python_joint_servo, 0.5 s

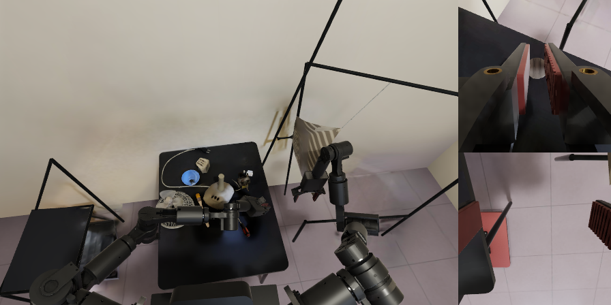R joints -70 62 126 -110 44 143 15, 434 -434 145, -3 1 -100, 0 -100 -1, 86. L joints 9 105 -9 -50 -50 43 -41, 457 -264 56, 33 -56 -76, -87 -49 -1, 13. Camera -98 -31 1234, 62 -4 -79, -7 -100 0
right.servo_j([-1.223, 1.079, 2.201, -1.923, 0.771, 2.497, 0.259])
right.gripper.move(0.086)
left.servo_j([0.161, 1.830, -0.161, -0.879, -0.878, 0.749, -0.714])
left.gripper.move(0.013)

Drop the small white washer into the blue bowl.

right.servo_j([-1.215, 1.079, 2.194, -1.918, 0.767, 2.496, 0.261])
left.servo_j([0.159, 1.689, -0.156, -1.092, -0.850, 0.849, -0.778])
left.gripper.move(0.009)
